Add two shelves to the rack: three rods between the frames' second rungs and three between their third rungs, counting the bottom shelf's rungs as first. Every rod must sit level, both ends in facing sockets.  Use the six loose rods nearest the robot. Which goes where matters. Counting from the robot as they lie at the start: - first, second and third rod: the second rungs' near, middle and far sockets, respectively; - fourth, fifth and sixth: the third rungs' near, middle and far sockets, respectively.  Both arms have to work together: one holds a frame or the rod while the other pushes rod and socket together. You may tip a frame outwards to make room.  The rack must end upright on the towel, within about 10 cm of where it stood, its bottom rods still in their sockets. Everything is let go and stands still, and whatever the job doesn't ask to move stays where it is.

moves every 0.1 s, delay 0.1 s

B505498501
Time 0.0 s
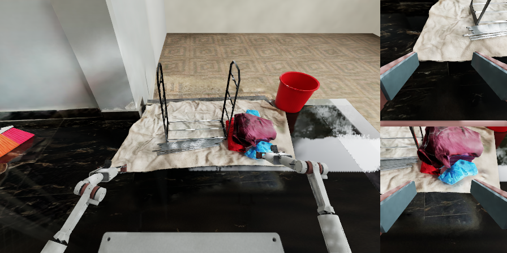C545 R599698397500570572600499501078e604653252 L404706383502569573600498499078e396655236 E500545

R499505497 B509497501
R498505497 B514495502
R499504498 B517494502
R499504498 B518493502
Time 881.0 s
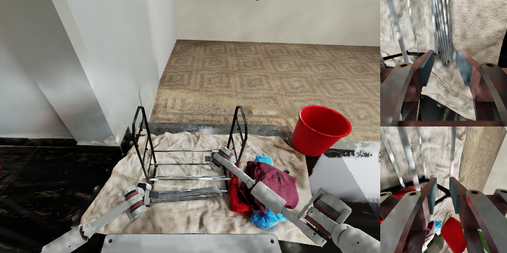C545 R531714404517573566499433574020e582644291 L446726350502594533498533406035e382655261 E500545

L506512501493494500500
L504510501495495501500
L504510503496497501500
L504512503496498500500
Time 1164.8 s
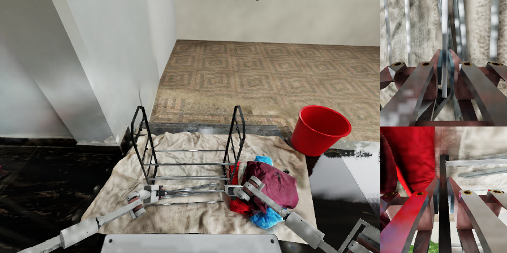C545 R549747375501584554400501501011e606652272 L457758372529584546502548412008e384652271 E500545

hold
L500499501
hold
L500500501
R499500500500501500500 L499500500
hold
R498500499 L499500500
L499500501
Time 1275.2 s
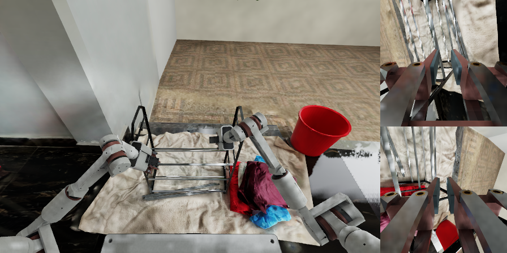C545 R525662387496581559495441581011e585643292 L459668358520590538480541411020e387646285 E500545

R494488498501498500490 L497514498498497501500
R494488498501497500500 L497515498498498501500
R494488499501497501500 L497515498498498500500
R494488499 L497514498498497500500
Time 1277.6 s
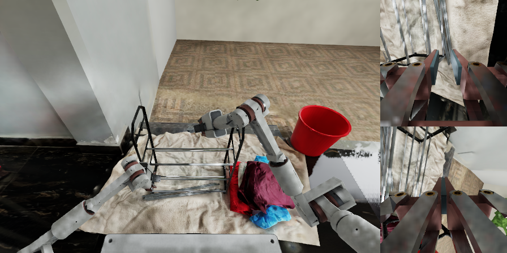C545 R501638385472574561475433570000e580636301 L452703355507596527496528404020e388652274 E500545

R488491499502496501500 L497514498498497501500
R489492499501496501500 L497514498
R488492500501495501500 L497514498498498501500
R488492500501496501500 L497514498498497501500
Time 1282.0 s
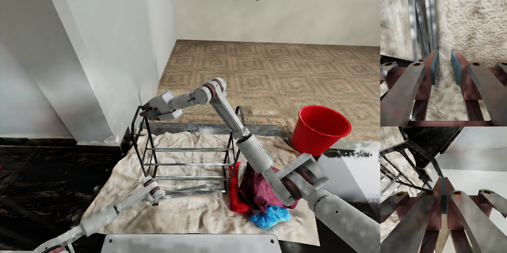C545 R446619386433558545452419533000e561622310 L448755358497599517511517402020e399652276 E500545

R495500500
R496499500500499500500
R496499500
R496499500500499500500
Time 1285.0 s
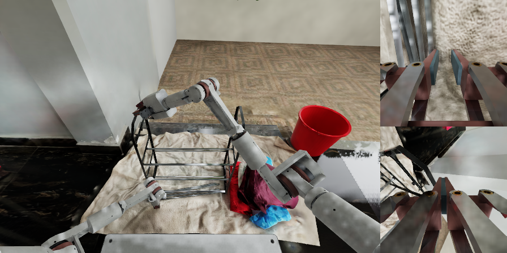C545 R441618386430557543451418530000e558620311 L448763354498599510514510401020e403650279 E500545

L501493499500500500506
L501489502500500500506
L501492502500500500505
L502497503
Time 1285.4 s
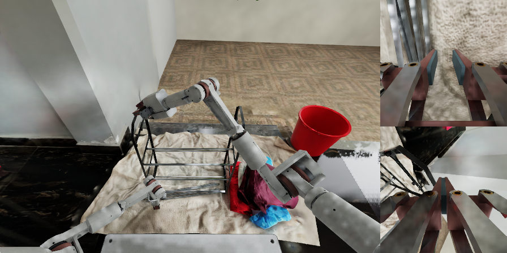C545 R441618386430557543451418530000e558620311 L449759354498600509514510401025e403651279 E500545

L503499503
L504499504501500500500
L503499503
L503500502501499500500
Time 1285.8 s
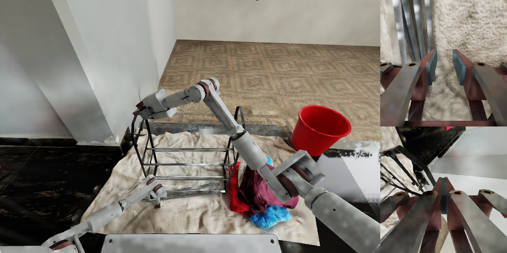C545 R441618386430557543451418530000e558620311 L450759355498599510514510402026e404650280 E500545

L503500503
L503500502e498498505
L503499503e498498505
L502499504
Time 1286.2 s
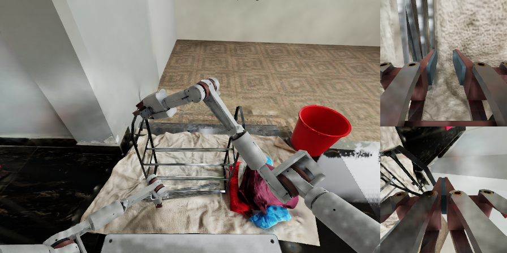C545 R441618386430557543451418530000e558620311 L452759356498599511514511402026e404650281 E500545

L503500502501500500500
L503500502
L503500502
L503499503
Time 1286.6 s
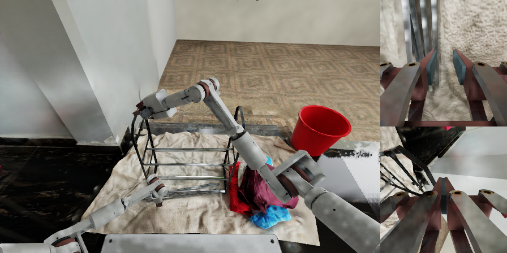C545 R441618386430557543451418530000e558620311 L452759357498599511515512402026e405649282 E500545

L502499502
hold
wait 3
L500501502501499500493
L500502503501500500493
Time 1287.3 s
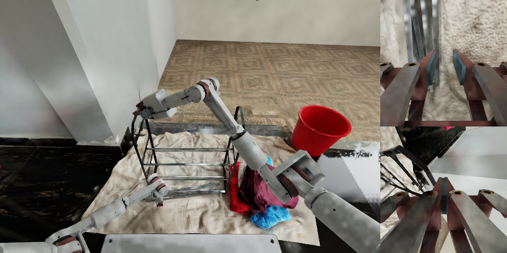C545 R441618386430557543451418530000e558620311 L453759358498599512515512402024e406649282 E500545

L501502503500501500494
L500502502
L501501502
L501502502
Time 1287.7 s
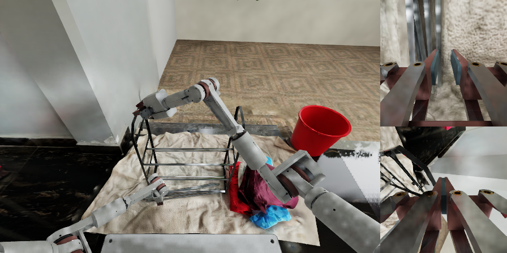C545 R441618386430557543451418530000e558620311 L453760359497599512515513402019e406649283 E500545

L501502503
L500501503
L500501503
L501502503501501500500
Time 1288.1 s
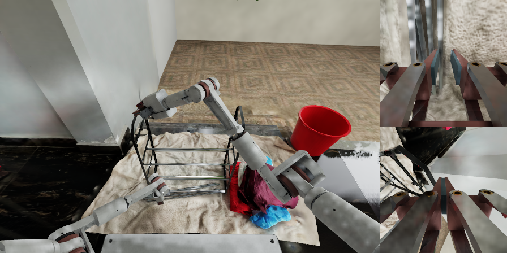C545 R441618386430557543451418530000e558620311 L453760360497599512515513402019e407648284 E500545

L501502503e497497506
L500502501e496497507
L499500502
hold
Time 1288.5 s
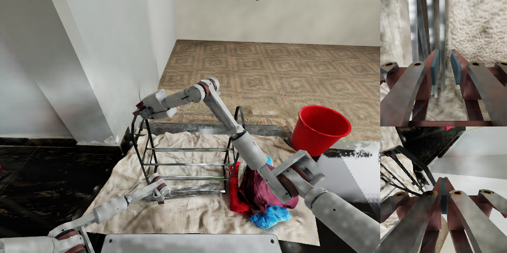C545 R441618386430557543451418530000e558620311 L454761361498599513514513402019e406647286 E500545

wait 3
L500502500
L500504500
L500502500
L500502500
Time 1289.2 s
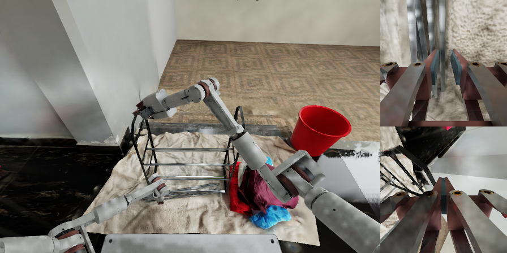C545 R441618386430557543451418530000e558620311 L453762361498599513514513402019e407647286 E500545

L500503500
L500502499
L500502499
L500504500
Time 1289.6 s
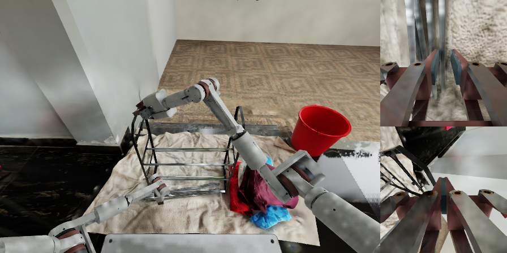C545 R441618386430557543451418530000e558620311 L453763361498599513514513402019e407647286 E500545

L500503500
L500501500500500500482
L500500499500500500482e497498504
L500500499500500500492e497498504
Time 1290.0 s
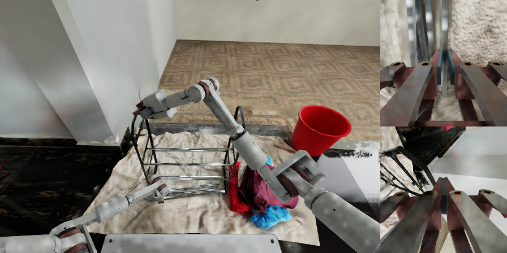C545 R441618386430557543451418530000e558620311 L454763362498599514514514402008e407646287 E500545

L499500501500500501493
L500500500500500500493
L500500500500500500493
hold
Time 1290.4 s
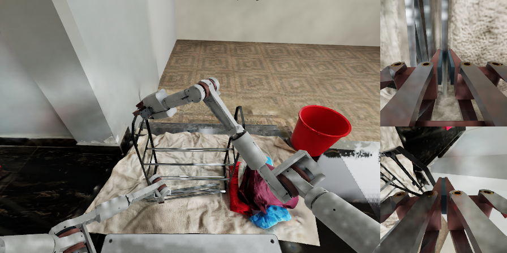C545 R441618386430557543451418530000e558620311 L454763362498599514514514402008e407646287 E500545

hold
hold
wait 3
L497499498500501500493
L494498496499501499493
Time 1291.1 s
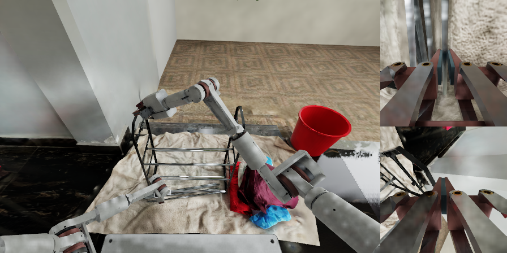C545 R441618386430557543451418530000e558620311 L453763362498599514514514402008e406646287 E500545

L492499495499501499493
L492499496500502500493
L493499495499503500493
L495499494499503500493
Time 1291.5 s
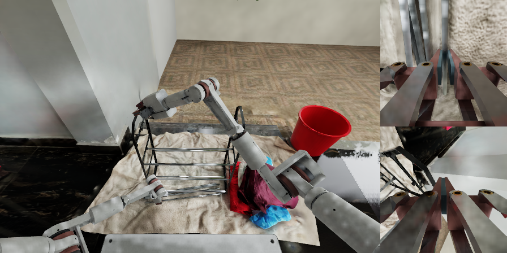C545 R441618386430557543451418530000e558620311 L450763359499599512511512401008e402647286 E500545

L496498495499504500493
L496497493499504500493
L498492495
L499489496
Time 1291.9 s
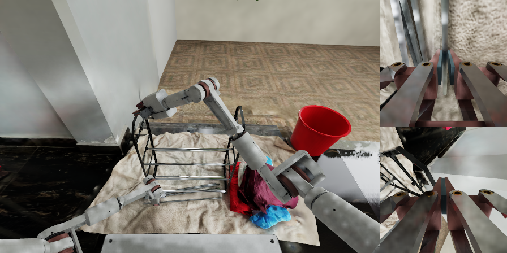C545 R441618386430557543451418530000e558620311 L449761357499599511507511401008e398648284 E500545

L500487498
L500486497500501499493
L501486497
L500488497
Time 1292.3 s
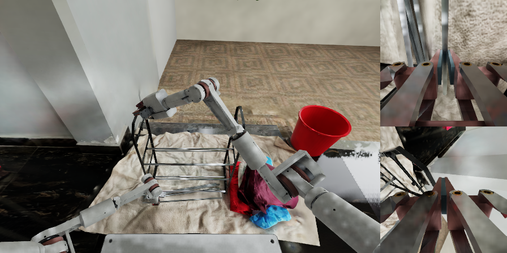C545 R441618386430557543451418530000e558620311 L449755356500599511506511401008e395649282 E500545

L500488497
L500487497
L501487497
L501486498e499503494
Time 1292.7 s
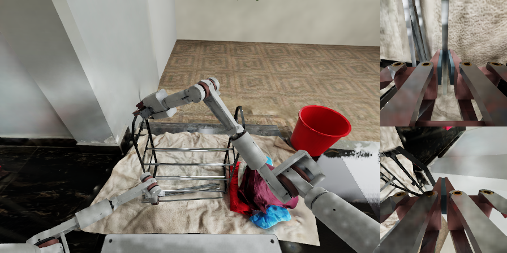C545 R441618386430557543451418530000e558620311 L449750354500599511506511401008e393649281 E500545

L501486498e499503494
L501487497
L501489498
L500495499
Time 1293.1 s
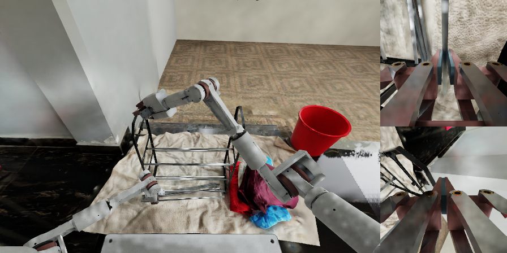C545 R441618386430557543451418530000e558620311 L449744353500599511506511401008e392650279 E500545

hold
hold
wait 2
L500494500
L500488499501500500493
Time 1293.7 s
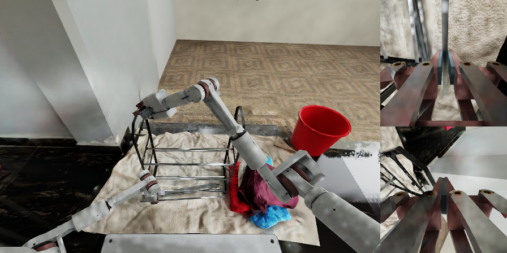C545 R441618386430557543451418530000e558620311 L449743353500599511506511401008e391650279 E500545

L501486499502500500493
L501486499
L501486499502500500493
L501486499
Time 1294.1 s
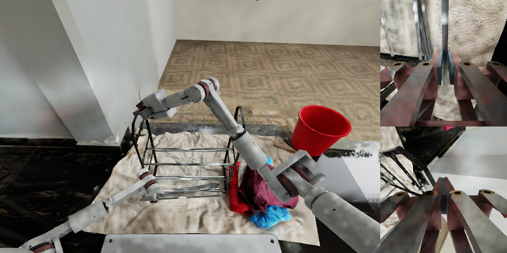C545 R441618386430557543451418530000e558620311 L450737353500599514506513401008e390650278 E500545

L500487498502500500493
L500491500
L500492499
L501488499501499500493e502503495
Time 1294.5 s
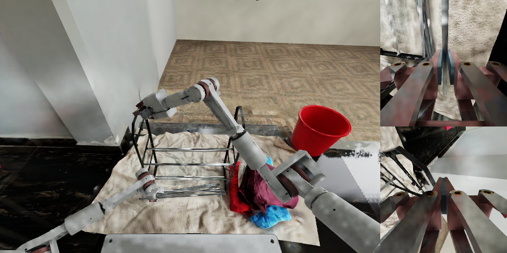C545 R441618386430557543451418530000e558620311 L449732352500599515506515401008e389651277 E500545

L501486500e502503493
L501486499502500500493
L501486499
L500486499502500500493
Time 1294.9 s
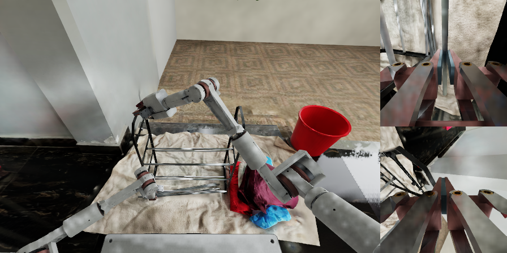C545 R441618386430557543451418530000e558620311 L450726351499598517506517402008e389651275 E500545

L501486500
L501492499
L500491500501499500493
L500487500502499500493
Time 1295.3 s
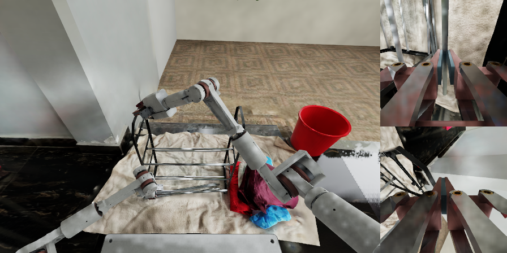C545 R441618386430557543451418530000e558620311 L450722351499598519507519402008e388651275 E500545

L500486501503500500493
L500486501
L500486500502500499493e504503494
L500486501e504503493
